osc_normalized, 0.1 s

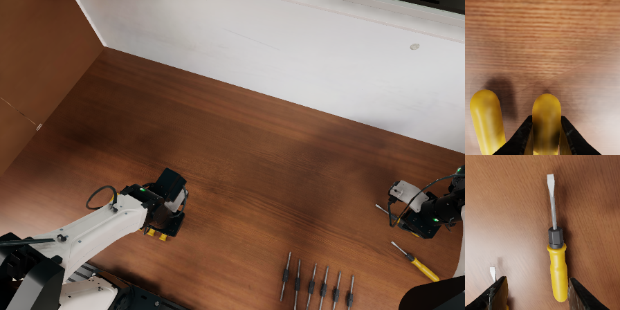R 448 -395 71, 2 1 -100, 90 -43 1, 42. L 210 221 16, -1 1 -100, 0 -100 -1, 17. Camera 164 3 771, 38 15 -91, 36 -93 0

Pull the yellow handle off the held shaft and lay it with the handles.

[-0.006, 0.004, -0.001, 0.008, 0.004, -0.001, 0.08, 0.004, 0.001, 0.002, 0.001, -0.005, -0.001, 1.00]
